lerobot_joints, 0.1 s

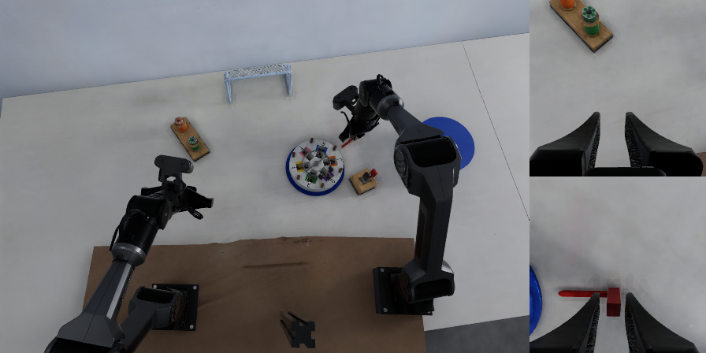R joints 6 130 -93 2 55 -30, 438 -250 28, 0 0 -100, 56 -83 -1, 21. L joints -6 66 -38 -1 40 1, 256 228 142, 43 -11 -90, -24 -97 0, 24. Camera -11 44 991, 33 -1 -95, -7 -100 -1
{"right_j1.pos": 5.6, "right_j2.pos": 130.4, "right_j3.pos": -93.0, "right_j4.pos": 2.0, "right_j5.pos": 55.3, "right_j6.pos": -29.9, "right_grip.pos": 21, "left_j1.pos": -6.2, "left_j2.pos": 66.0, "left_j3.pos": -37.6, "left_j4.pos": -0.7, "left_j5.pos": 39.6, "left_j6.pos": 0.6, "left_grip.pos": 24}

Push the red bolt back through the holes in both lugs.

{"right_j1.pos": 5.6, "right_j2.pos": 130.1, "right_j3.pos": -93.1, "right_j4.pos": 2.0, "right_j5.pos": 55.7, "right_j6.pos": -29.9, "right_grip.pos": 3, "left_j1.pos": -6.2, "left_j2.pos": 66.0, "left_j3.pos": -37.6, "left_j4.pos": -0.7, "left_j5.pos": 39.6, "left_j6.pos": 0.6, "left_grip.pos": 24}
